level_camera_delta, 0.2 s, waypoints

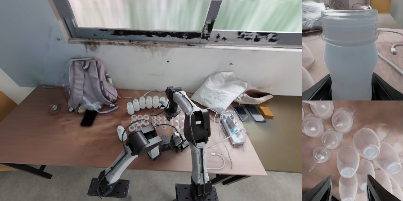R 139 723 497, 0 100 -2, 80 1 60, 48. L 228 764 348, 95 9 29, 29 0 -96, 50. Camera 799, 0 74 68, 100 0 0

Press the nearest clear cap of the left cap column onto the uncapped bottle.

R498512500500500499499 L500500500500500500459
